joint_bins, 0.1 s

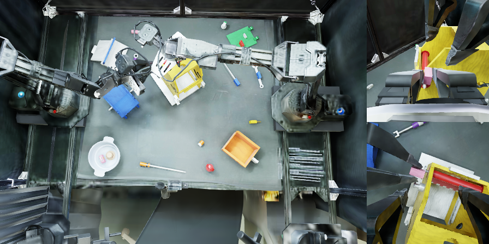R joints -8 20 -20 -13 67 29, 111 62 215, 25 33 -91, 84 -55 3, 62. L joints -5 -12 59 -60 -47 37, 106 101 186, 55 -79 -27, -82 -58 3, 12. Camera -267 -11 1064, 19 0 -98, 2 -100 1

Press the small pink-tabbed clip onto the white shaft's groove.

128 128 128 128 128 128 254 129 129 127 129 129 128 0
